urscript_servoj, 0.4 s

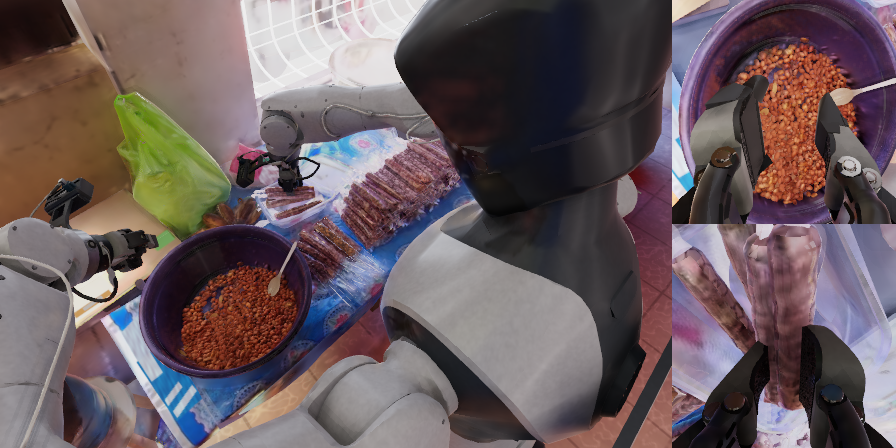R joints 22 -96 -51 -39 39 -14 70, 562 -73 60, 7 -6 -100, 74 -66 9, 18. L joints -72 -28 68 -93 -48 -16 -51, 481 302 257, 38 -54 -75, -39 -83 40, 26. Camera -38 334 814, 45 -43 -78, -69 -72 0
servoj([0.3789, -1.6773, -0.8942, -0.6834, 0.6849, -0.2421, 1.2232]) # right
rq_move(218) # right
servoj([-1.2493, -0.4946, 1.1891, -1.6155, -0.8408, -0.2831, -0.8851]) # left
rq_move(199) # left

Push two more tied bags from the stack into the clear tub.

servoj([0.3800, -1.6752, -0.8944, -0.6873, 0.6803, -0.2489, 1.2202]) # right
rq_move(188) # right
rq_move(198) # left
